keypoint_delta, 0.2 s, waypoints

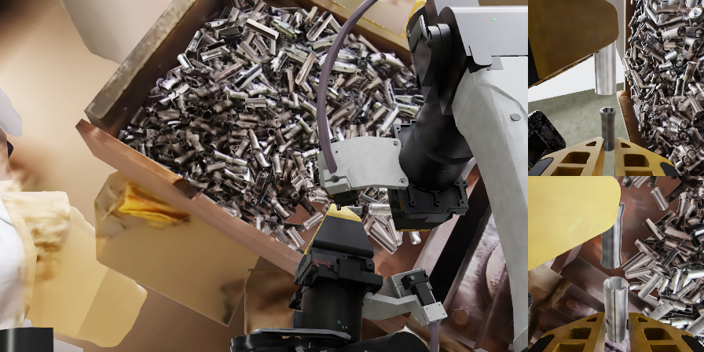R 146 569 194, -7 99 -15, -5 14 99, 14. L 76 561 180, 12 17 98, -19 97 -15, 5. Camera 702, 0 93 37, 100 0 0

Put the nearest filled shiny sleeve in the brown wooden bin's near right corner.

R500500500499502513501498487 L504501501502496501500505500
